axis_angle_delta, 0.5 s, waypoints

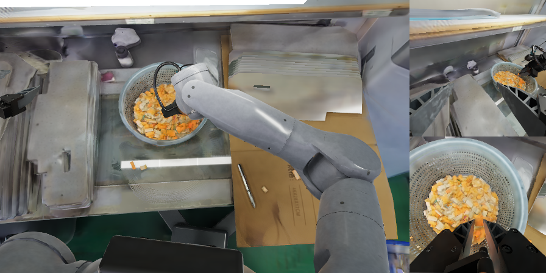R 431 72 92, 29 18 -94, 54 -84 0, 15. L 357 407 294, 77 -30 -57, -36 -93 0, 83. Camera 95 -22 824, 33 4 -94, 11 -99 0

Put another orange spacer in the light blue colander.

right position: 1.6 2.2 -3.7; rotation: -0.26 0.46 0.85 0.5; gripper: 3.0
